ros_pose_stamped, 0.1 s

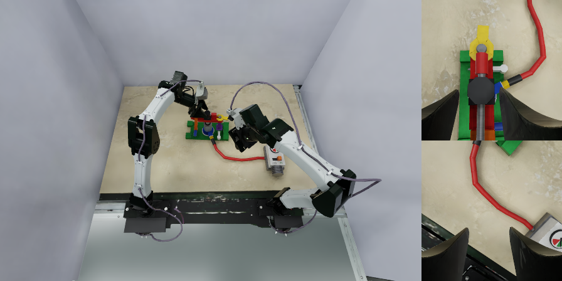R 237 -122 210, 42 35 -84, 63 -78 -1, 49. L 427 29 176, -10 -88 -46, -99 11 0, 50. Camera -163 8 966, 48 0 -88, -1 -100 -1
right_pose: {position: {x: 0.2375, y: -0.1221, z: 0.2100}, orientation: {x: -0.904, y: -0.317, z: -0.267, w: 0.101}}
right_gripper: {position: 0.0493}
left_pose: {position: {x: 0.4272, y: 0.0292, z: 0.1758}, orientation: {x: 0.569, y: -0.636, z: 0.348, w: 0.389}}
left_gripper: {position: 0.0496}

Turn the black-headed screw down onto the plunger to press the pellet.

right_pose: {position: {x: 0.2742, y: -0.0900, z: 0.2219}, orientation: {x: -0.867, y: -0.386, z: -0.272, w: 0.157}}
right_gripper: {position: 0.0502}
left_pose: {position: {x: 0.4264, y: 0.0579, z: 0.2138}, orientation: {x: 0.594, y: -0.616, z: 0.365, w: 0.368}}
left_gripper: {position: 0.0499}
